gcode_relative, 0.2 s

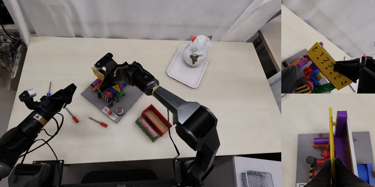R 377 66 180, 37 44 -82, 77 -64 1, 5. L 279 206 246, 87 -40 -29, -7 -67 74, 79. Camera -3 0 859, 41 -11 -91, -2 -99 11

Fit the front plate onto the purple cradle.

T1 G91 G1 X3.0 Y-2.0 Z0.9 A0.5 B1.0 C-0.1 S0.0
T2 G91 G1 X0.0 Y0.0 Z0.0 A0.0 B0.0 C0.0 S79.7
